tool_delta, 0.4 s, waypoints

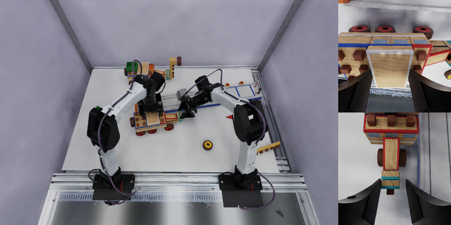R 45 857 508, -84 52 -16, -19 -1 98, 45. L -103 824 476, -4 99 15, 98 1 20, 63. Camera 960, -2 86 51, 100 2 0

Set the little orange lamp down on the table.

R513486408486487517501 L500496489502497500515
